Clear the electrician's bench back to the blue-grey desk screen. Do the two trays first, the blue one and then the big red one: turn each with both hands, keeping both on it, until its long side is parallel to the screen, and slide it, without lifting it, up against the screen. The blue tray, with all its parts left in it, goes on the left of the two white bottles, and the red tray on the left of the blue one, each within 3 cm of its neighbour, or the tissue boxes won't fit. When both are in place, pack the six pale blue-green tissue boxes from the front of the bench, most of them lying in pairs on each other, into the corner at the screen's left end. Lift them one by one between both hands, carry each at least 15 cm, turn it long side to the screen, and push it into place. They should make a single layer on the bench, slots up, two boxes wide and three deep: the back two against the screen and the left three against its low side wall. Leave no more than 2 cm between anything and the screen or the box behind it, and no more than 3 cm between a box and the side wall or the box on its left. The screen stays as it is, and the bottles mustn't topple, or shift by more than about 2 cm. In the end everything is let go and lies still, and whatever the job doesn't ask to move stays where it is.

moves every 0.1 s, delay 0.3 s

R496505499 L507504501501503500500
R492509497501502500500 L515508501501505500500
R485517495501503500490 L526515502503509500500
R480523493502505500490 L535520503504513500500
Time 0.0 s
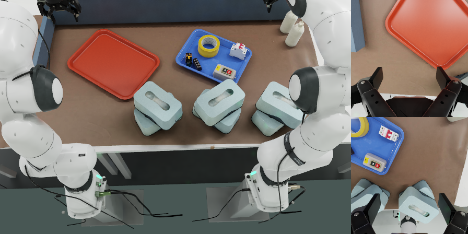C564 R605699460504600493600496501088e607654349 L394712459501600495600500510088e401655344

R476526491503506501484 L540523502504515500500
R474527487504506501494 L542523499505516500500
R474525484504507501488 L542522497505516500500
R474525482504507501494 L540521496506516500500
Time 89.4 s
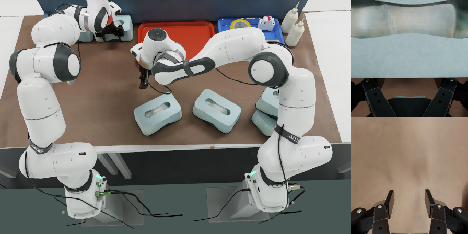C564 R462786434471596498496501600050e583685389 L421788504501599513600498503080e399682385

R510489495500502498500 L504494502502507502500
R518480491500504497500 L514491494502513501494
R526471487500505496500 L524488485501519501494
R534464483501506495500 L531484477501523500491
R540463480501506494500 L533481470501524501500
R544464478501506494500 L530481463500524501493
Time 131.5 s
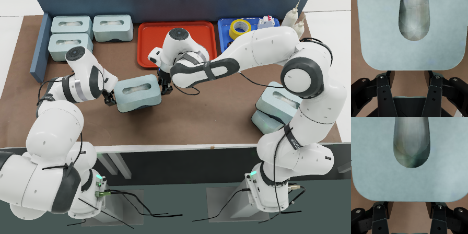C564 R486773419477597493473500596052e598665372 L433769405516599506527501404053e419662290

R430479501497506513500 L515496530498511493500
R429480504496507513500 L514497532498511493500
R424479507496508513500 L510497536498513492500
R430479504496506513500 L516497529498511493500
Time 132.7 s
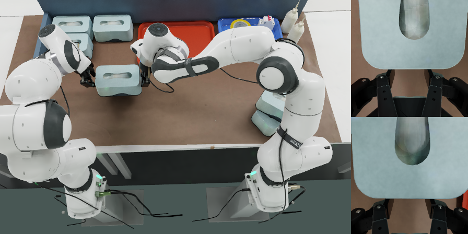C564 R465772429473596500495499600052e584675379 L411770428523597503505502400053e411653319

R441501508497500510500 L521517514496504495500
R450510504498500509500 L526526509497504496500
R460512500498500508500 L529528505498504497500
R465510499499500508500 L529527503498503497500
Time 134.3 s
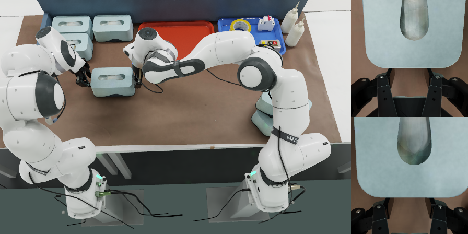C564 R456787436474597498497501600052e575689388 L401785436524597500503499400053e403654339

R488494501500500504500 L515507497
R488493501499500504500 L515506497
R488493501499500504500 L515505497
R488493501499500504500 L515505497
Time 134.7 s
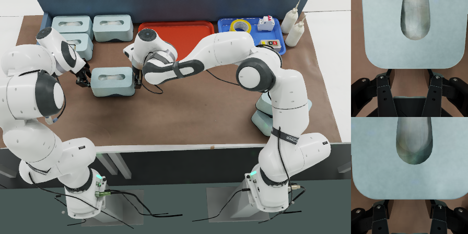C564 R455788436474597499497500600052e574689387 L401785436524597500503499400053e402654339

R488493501499500504500 L515505497
R488493501499500504500 L515505496
R488493501499500504500 L515504496
R491493501499500504500 L505503494500496500500
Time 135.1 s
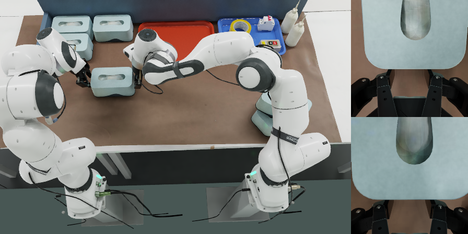C564 R455788436474597499497500600052e574689387 L401786437523597501503500400053e402654339

R495493501499500504500 L496502492500491502500
R496492501499500504500 L483499487499484503500
R498492500499500503500 L472494483499479504500
R497491499 L469486474499475506505
R496490498 L469478466499473508505
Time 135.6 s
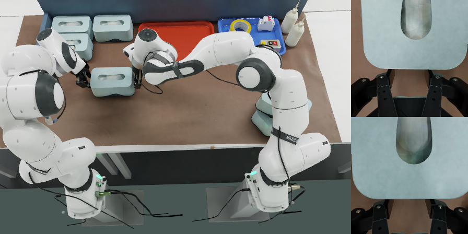C564 R455788437473596500497499600052e574689387 L400787436523597502507500400053e402654339

R495488498 L480472458499472509507
R493487498 L489470452499472510500
R495488499 L501470449498472511505
R498491498 L508471447497473511500
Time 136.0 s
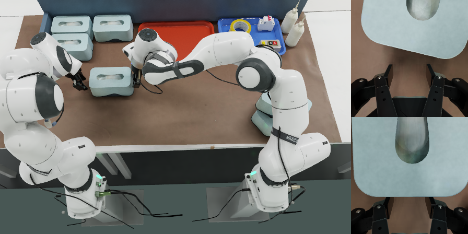C564 R453787437471596501497498600052e574689387 L393786432520598504530498405058e404654335

R502493498497500499500 L514476449496473511505
R504495498497500499500 L516480452496472510500
R511493498497500499500 L517487458495472510505
R517491499497500499500 L519492463495471509500
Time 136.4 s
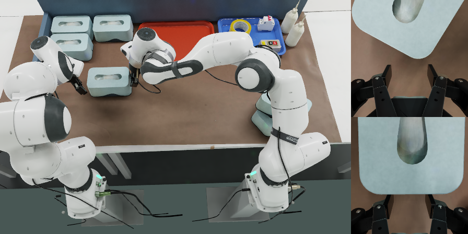C564 R451785437470595501497497600052e573689387 L397778421512599505557497418063e413654318

R526487499497500499500 L521496470496471508505
R534483498497500499500 L522499476497471506500
R540482495497499498500 L523504482498471504505
R543481493497499498500 L524508487499471503500
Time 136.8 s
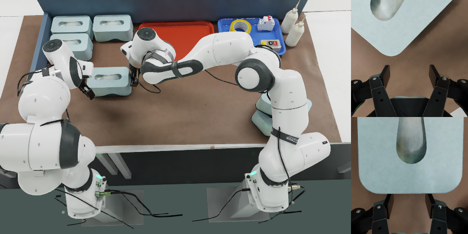C564 R451785438470595502497497600052e574689387 L404776413505600502575497434068e420656307

R538483491498498498500 L524513492500471503505
R533486490498498498500 L523516498500471503500
R525490489499497498500 L522519504501471503505
R520492489499497498500 L521522510501471502500
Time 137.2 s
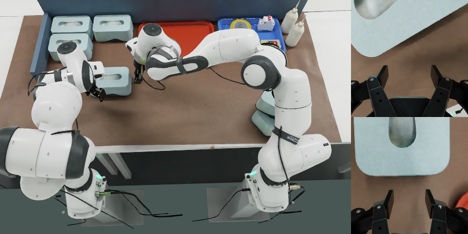C564 R457782440469595500499499600052e578686387 L413778409503600499590497456073e424658304

R517493490499498498500 L519522517500473501500e499493535
R516493491499498498500 L518521523500475500500
R516493492 L515514533500481498500
R516493493 L510509541500487498500
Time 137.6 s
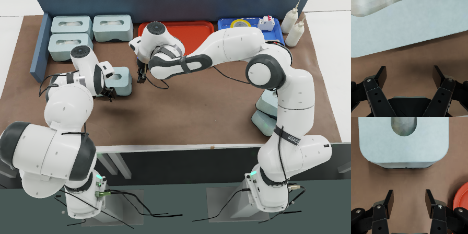C564 R460780439470595500499499600052e581684387 L421783410499600501598501482078e428659306

R515493494 L504505547500492499500
R512494495 L501503550500495499500
R508497496 L501502552500497499500
R503500497 L501501553
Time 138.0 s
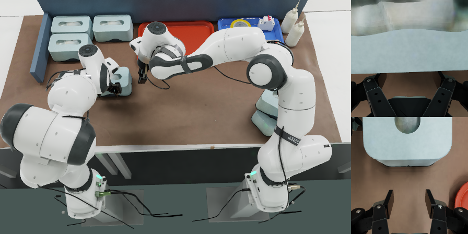C564 R462780438470595499498500600052e581682386 L424787418499600503600501500078e426657317

L502501554501498499500
R498502500 L503501554501498498500
R498501501 L503501554502498497500
R497501502 L504501554502498497500
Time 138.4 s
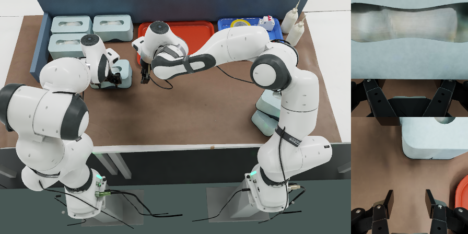C564 R465778437471596500497499600052e583679384 L423787431498600503600502501078e419655331

R497501502 L503501555502498497500
R497501502 L503501555501498497500
R497500502 L501501554501498497500
R497500502 L499502550
